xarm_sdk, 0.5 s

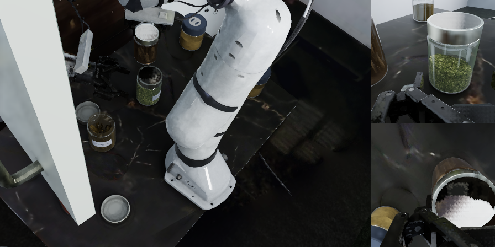R 392 -456 133, -1 0 -100, 69 72 0, 78. L 311 -322 63, -64 -71 -30, -75 67 1, 88. Camera -227 121 1004, 29 -44 -85, -67 -73 15
right.set_servo_cartesian([392.1, -456.4, 132.5, -179.7, -0.2, 136.2])
right.set_gripper_position(751)
left.set_servo_cartesian([311.2, -322.3, 63.3, 178.5, -72.8, -130.3])
left.set_gripper_position(849)

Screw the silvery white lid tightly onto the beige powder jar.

right.set_servo_cartesian([392.3, -457.9, 113.4, -179.9, -0.1, 134.8])
right.set_gripper_position(359)
left.set_servo_cartesian([309.1, -322.7, 55.3, 178.7, -72.4, -131.6])
left.set_gripper_position(850)
